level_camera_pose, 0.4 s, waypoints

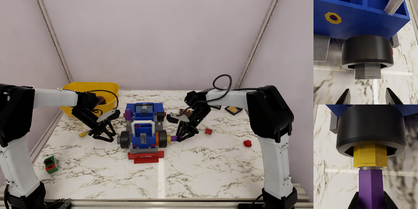R 107 585 450, -60 72 -35, -6 39 92, 26. L -199 569 443, 71 67 -22, 4 -35 -94, 46. Camera 647, 1 65 76, 100 -1 0
R527646362440572465494539592026 L450642361571567478504465406046

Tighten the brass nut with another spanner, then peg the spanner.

R527646362440572465494539592000 L456647359572566479504466406058
